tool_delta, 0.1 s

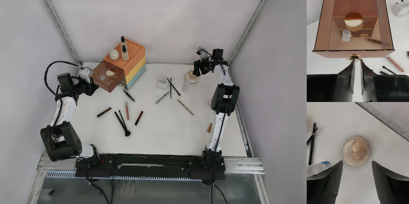R 313 876 784, -44 64 63, 82 -1 58, 62. L -318 789 584, 49 41 77, 85 0 -53, 10. Camera 989, 1 86 52, 100 -1 0

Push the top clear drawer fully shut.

L515490544503500499499
